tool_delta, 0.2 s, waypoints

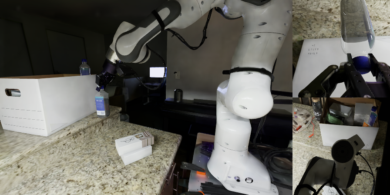R -246 98 627, -54 82 20, -34 0 -94, 31. Camera 407, 0 24 97, 100 2 0

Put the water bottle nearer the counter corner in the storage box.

R447490437499501501469
